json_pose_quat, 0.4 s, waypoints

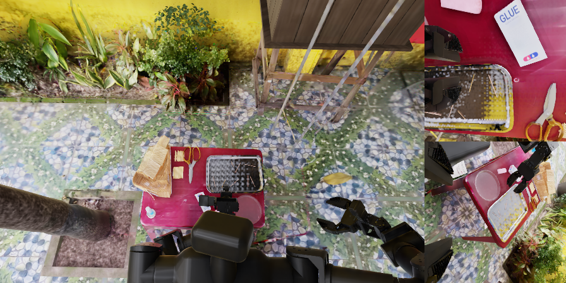R 266 -434 244, 43 61 -67, 82 -58 0, 82. L 390 -34 46, 49 -1 -87, 87 -3 49, 26. Camera -11 40 1398, 46 0 -89, 2 -100 1
{"right": {"position": [0.266, -0.434, 0.244], "rotation": [0.186, -0.810, -0.420, -0.364], "gripper": 0.082}, "left": {"position": [0.390, -0.034, 0.046], "rotation": [0.182, 0.693, 0.674, 0.179], "gripper": 0.026}}

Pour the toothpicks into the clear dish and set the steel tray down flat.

{"left": {"position": [0.393, -0.038, 0.036], "rotation": [0.184, 0.685, 0.682, 0.180]}}
